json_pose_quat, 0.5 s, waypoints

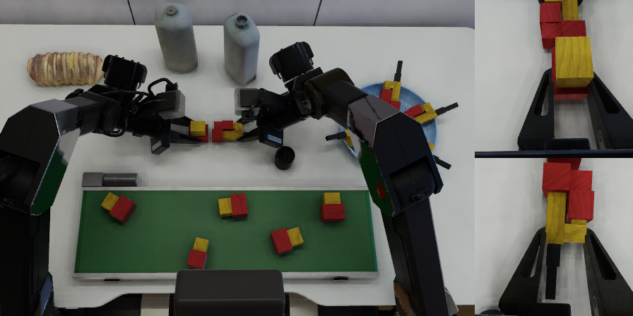R 378 -24 19, -3 69 -73, 100 5 0, 32. L 372 71 17, 1 -84 -54, -100 -1 0, 28. Camera 1 2 865, 35 -2 -94, 0 -100 2
{"right": {"position": [0.378, -0.024, 0.019], "rotation": [0.269, -0.640, -0.673, -0.255], "gripper": 0.032}, "left": {"position": [0.372, 0.071, 0.017], "rotation": [0.337, 0.625, -0.616, 0.341], "gripper": 0.028}}

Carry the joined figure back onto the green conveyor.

{"right": {"position": [0.378, -0.014, 0.019], "rotation": [0.268, -0.639, -0.675, -0.254], "gripper": 0.000}, "left": {"rotation": [0.338, 0.623, -0.618, 0.340], "gripper": 0.000}}
